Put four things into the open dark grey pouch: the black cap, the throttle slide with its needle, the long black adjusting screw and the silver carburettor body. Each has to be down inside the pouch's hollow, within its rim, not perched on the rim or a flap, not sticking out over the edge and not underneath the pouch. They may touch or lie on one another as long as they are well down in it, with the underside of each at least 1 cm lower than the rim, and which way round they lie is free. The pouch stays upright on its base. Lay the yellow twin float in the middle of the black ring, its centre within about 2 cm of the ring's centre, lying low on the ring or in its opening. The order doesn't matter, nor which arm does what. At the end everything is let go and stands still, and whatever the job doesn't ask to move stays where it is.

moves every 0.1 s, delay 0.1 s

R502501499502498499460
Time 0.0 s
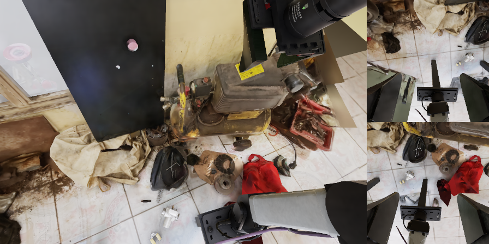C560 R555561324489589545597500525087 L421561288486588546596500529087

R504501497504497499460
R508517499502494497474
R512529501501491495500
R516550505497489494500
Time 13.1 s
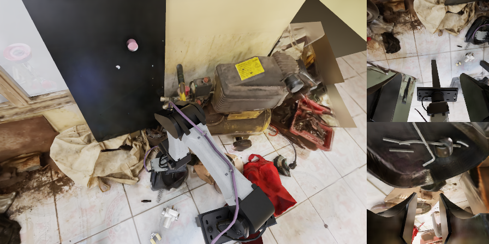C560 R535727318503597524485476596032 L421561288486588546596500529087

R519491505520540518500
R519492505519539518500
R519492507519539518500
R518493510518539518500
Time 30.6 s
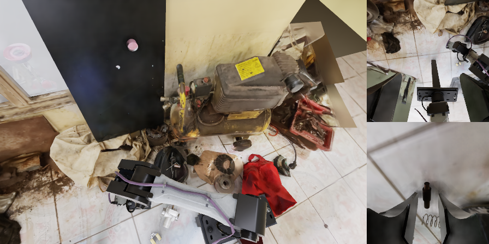C560 R494750276484599502498498600030 L421561288486588546596500529087

hold
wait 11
R499500500500500500470
R500500500500500500470
R501500499500500500486
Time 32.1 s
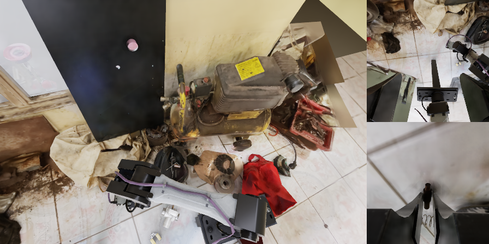C560 R493750277484599503498497600012 L421561288486588546596500529087

R503500498499500499490
R503500498499500499490
R503500498499500499490
R503500498
R503500498
R503500498
R503500498
R503500498
R503500498
R503500498
R502500498
R503500498
R502500498
R502500498
hold
R483485504501500504490
R466470509502500507490
R471459510502498506490
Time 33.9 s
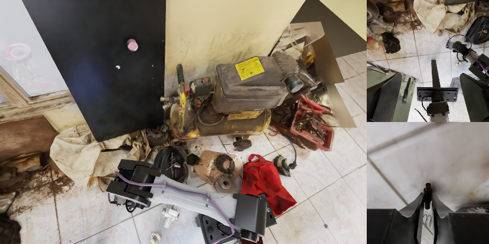C560 R495749276485599502498498600011 L421561288486588546596500529087

R468449514503497507490
R470446526505493508490
R478448537507488507490
R493455555508482505490
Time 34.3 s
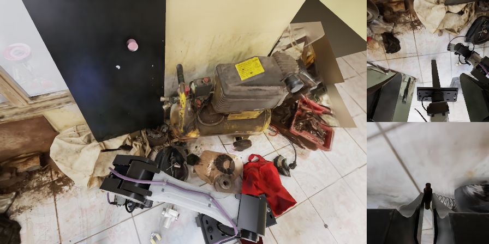C560 R496738276487599500495499600011 L421561288486588546596500529087

R506460571509479503490
R512468583510478502490
R515473586511477502490
R523485575509479500490
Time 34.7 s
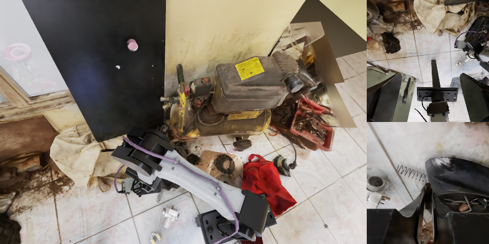C560 R504729292488599502483496598011 L421561288486588546596500529087

R531495565507480499490
R530502555505483498490
R531507546504485498490
R521515538504488499490
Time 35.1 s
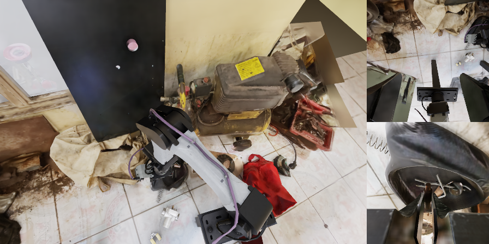C560 R516729309489599504472493596011 L421561288486588546596500529087

R515521531503490499490
R506524525503493500490
R500525521503495500490
R498522515503496500490
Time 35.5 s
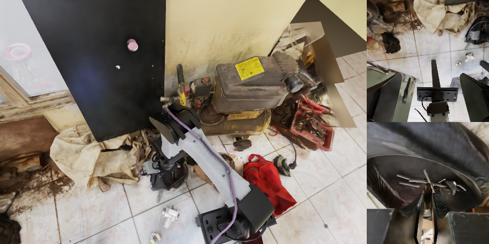C560 R520736316489599505467492594011 L421561288486588546596500529087

R499519512502497500490
R502514509
R502510509
R501505510
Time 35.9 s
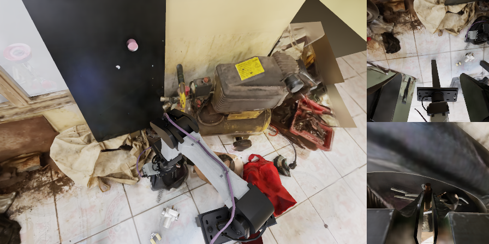C560 R520743316489599505465491593011 L421561288486588546596500529087

R500501511
R499498513
R499498513
R499498513
R499498513
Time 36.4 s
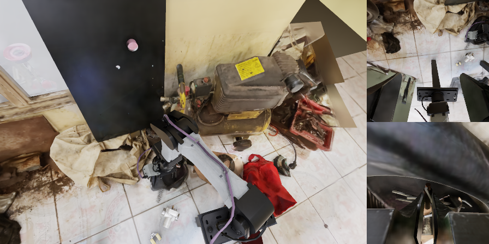C560 R521745315489599505465492593011 L421561288486588546596500529087

R499498511
R499498508
R499498505
R499498504
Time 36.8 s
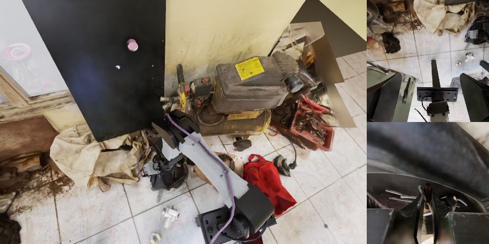C560 R521744317488599506464491593011 L421561288486588546596500529087

R499498503
R499498503
R499498503
R499498503
R499498503
R499498503
R499499503
R499499503
R499499502
R499499502
R499499502
R499499502
R499499502
R499499502
R499499502
R499499501500500500528
R499500500500500500528
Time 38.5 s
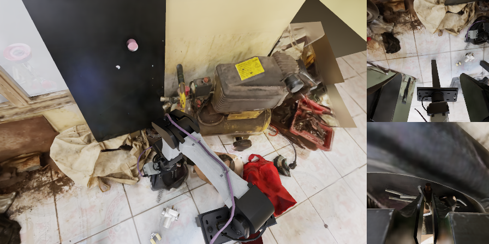C560 R521744318488599506463491593013 L421561288486588546596500529087

R499500500500500500522
hold
hold
hold
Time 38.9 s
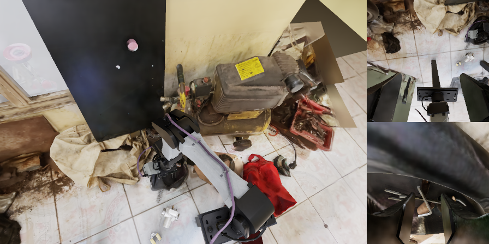C560 R520744318488599506463490593038 L421561288486588546596500529087

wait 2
R490486512503500502500
R480471525506500504500
R485462518504499503500
R492460507502499502500
R500467486498497500500
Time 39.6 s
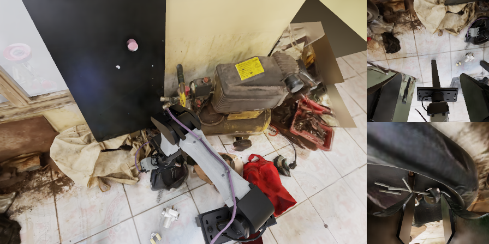C560 R516736323486599509464486592038 L421561288486588546596500529087

R504474470494496498500
R499481452489491497500
R489483439486486497500
R482486426482481497500
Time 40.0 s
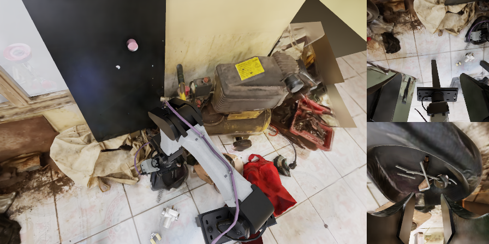C560 R518728315490599503459493591038 L421561288486588546596500529087

R482489414478478496500
R492495404476476493500
R503499398474475490500
R514501401475476487500
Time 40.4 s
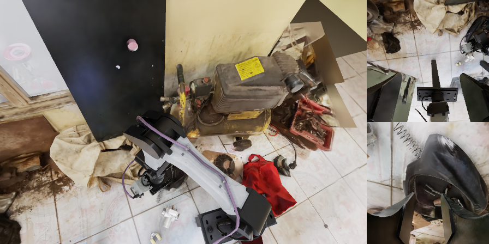C560 R510725292496599486436508577038 L421561288486588546596500529087

R522502406476477485500
R527503416479480485500
R527504426482481485500
R528504438485485486500
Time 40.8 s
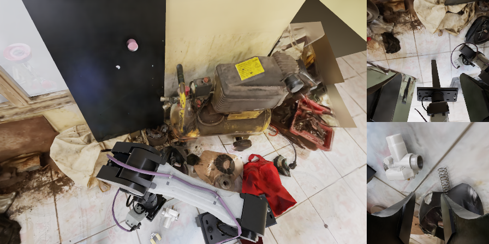C560 R507725267511595471419525553038 L421561288486588546596500529087

R527505447487487486500
R527509460490491488500
R528512469492494490500
R533512479493497490500
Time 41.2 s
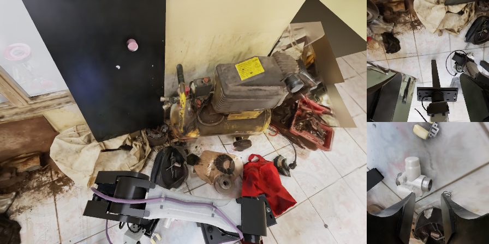C560 R505727254520593468413532537038 L421561288486588546596500529087

R536512484494499490500
R533509487494500491500
R530506487495501491500
R527504488495501492500
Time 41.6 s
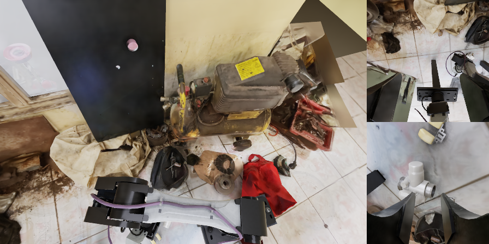C560 R508729253523592467413534535038 L421561288486588546596500529087

R526503488495501493500
R527503488495500492500
R527503488495500492500
R525502489495500493500
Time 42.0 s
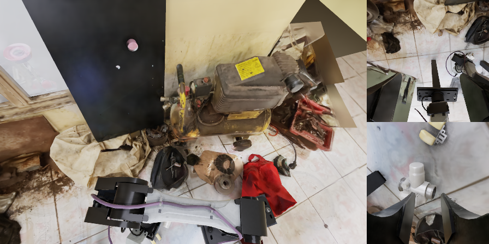C560 R509730252524591466413535535038 L421561288486588546596500529087

R517500493497501495500
R508499497498501498500
hold
hold
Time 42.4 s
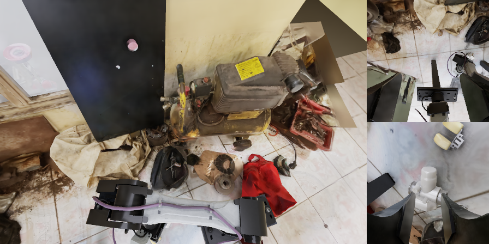C560 R513730250528589463415540534038 L421561288486588546596500529087

hold
hold
R504506500500500499524
R507512499500501499524
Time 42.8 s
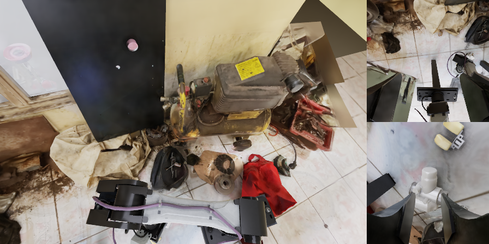C560 R513730250528589463415541534043 L421561288486588546596500529087

R507521498500501500514
R503527497501502502500
R498528497501502504500
R495527496501501505500
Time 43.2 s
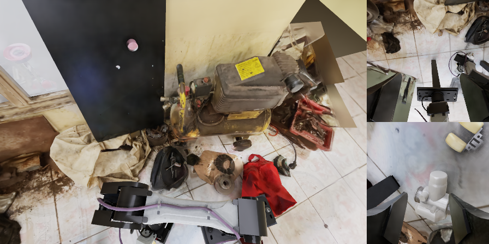C560 R520736249531587462417545534062 L421561288486588546596500529087

R494524497501501505500
R493521497501501505500
R492517498501501505500
R492514498501501504500
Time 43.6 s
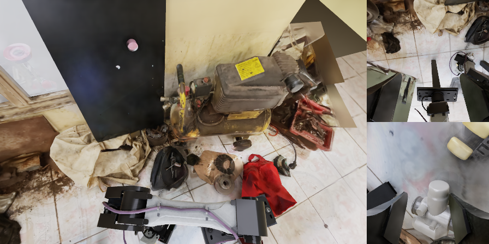C560 R522742248531587462417545534062 L421561288486588546596500529087

R490510499501500504500
R489507499500500505500
R489505500500500505500
R488505500500501505500
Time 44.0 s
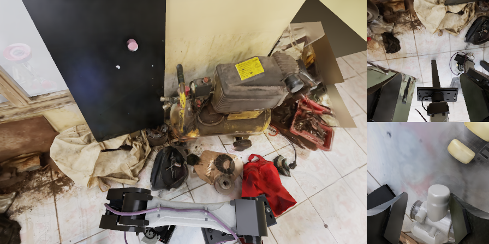C560 R523744247531587462417545535062 L421561288486588546596500529087

R487505500501500505500
R487505500501500505500
R490504500501500504500
R493503500
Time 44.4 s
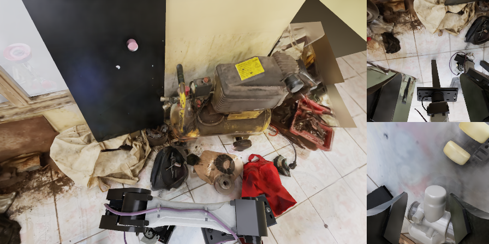C560 R522744247529588462416543535062 L421561288486588546596500529087

R496502501
R498501501
hold
hold
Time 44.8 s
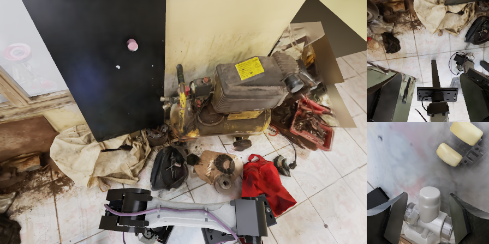C560 R520745247527589463416541535062 L421561288486588546596500529087

hold
R501500500500500500460
R500500500500500500460
R500500500500500500460
R501500500500500500471
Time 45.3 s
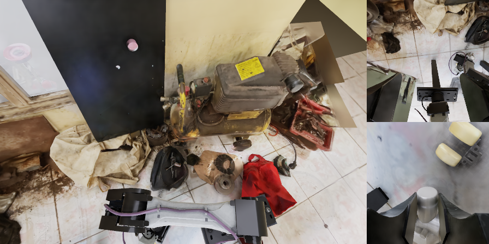C560 R520745247527589463416540535029 L421561288486588546596500529087

R501500500500500500471
R500500500500500500471
hold
R483489501500500504490
R466478502501500507490
R470465504501500507490
R478453505500499504490
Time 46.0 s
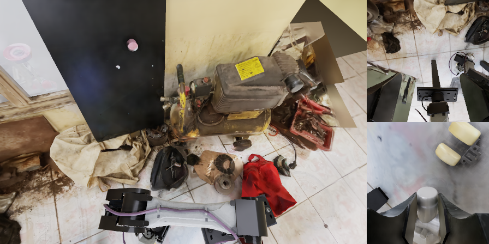C560 R519744247526589463415539535029 L421561288486588546596500529087

R484450517501501503490
R489453529501502502490
R494458552501505502490
R496461571501507503490
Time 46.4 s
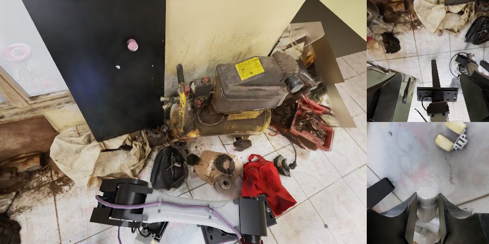C560 R515731251521590461415536537029 L421561288486588546596500529087

R499465584502506503490
R504467588502504503490
R508473582502500503490
R508478577501497504490
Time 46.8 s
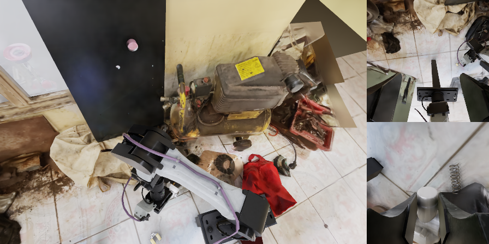C560 R514724276508591459420530552029 L421561288486588546596500529087

R515490560499495502490
R521500546498494500490
R520508534498494499490
R521515524497495498490
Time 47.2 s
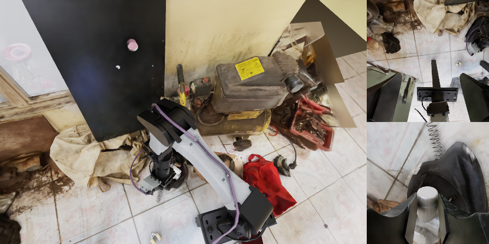C560 R515724296498592461420522555029 L421561288486588546596500529087

R519520511497495496490
R514522507498496495490
R511519504499496495490
R510517503499497495490
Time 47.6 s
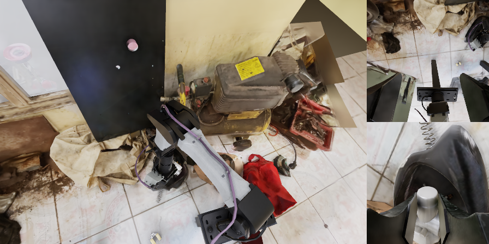C560 R517733302497592460419521555029 L421561288486588546596500529087

R512510500498497495490
R513507498498497495490
R513501498498497495490
R511499499498497495490
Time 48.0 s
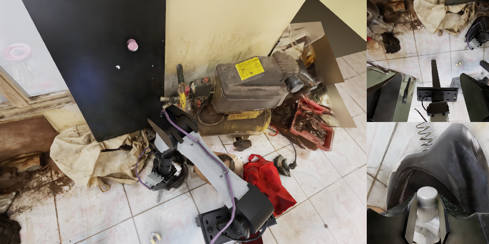C560 R518738302498592460419522554029 L421561288486588546596500529087

R510498499498497496490
R510498499499497496490
R511498499499497496490
R510498499499498496490
